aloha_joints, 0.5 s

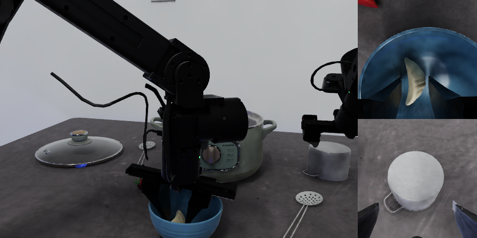R joints 4 105 70 -9 0 0, 498 -275 91, 69 4 -72, 6 -100 0, 90. L joints -57 116 83 -55 -13 -55, 231 2 24, 14 8 -99, -3 -100 -9, 31. Camera -201 -127 306, 93 27 -24, 28 -96 0
[-0.987, 2.017, 1.443, -0.964, -0.230, -0.967, 0.34, 0.067, 1.830, 1.229, -0.155, 0.002, -0.003, 0.99]

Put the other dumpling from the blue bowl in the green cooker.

[-0.985, 2.018, 1.443, -0.959, -0.221, -0.963, 0.00, 0.067, 1.830, 1.229, -0.155, 0.002, -0.003, 1.00]
